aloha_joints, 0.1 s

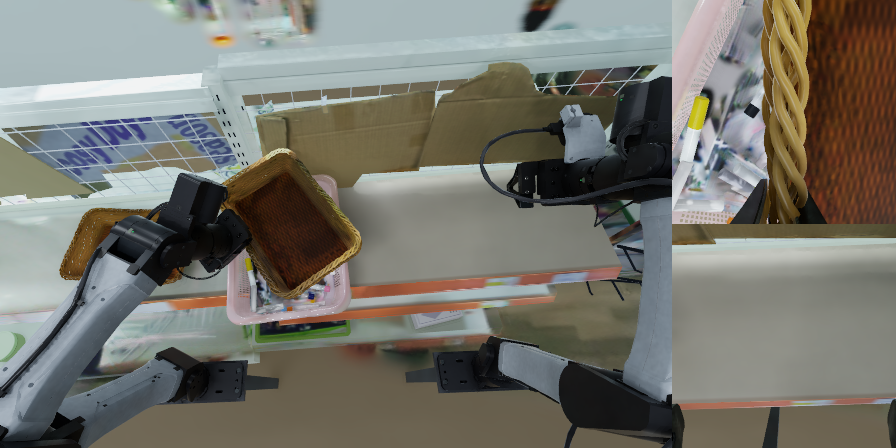R joints -12 76 97 -84 -7 -12, 271 -350 314, 48 1 -88, 3 -100 0, 98. L joints -26 68 62 -57 2 -63, 249 181 189, 39 -23 -89, 50 -76 42, 13. Camera -16 -4 790, 44 0 -90, -4 -100 -2
[-0.460, 1.183, 1.087, -1.000, 0.031, -1.091, 0.13, -0.217, 1.322, 1.698, -1.460, -0.117, -0.215, 1.00]

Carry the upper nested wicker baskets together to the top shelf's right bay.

[-0.543, 1.296, 1.148, -0.973, -0.025, -1.117, 0.00, -0.217, 1.322, 1.698, -1.460, -0.117, -0.215, 1.00]
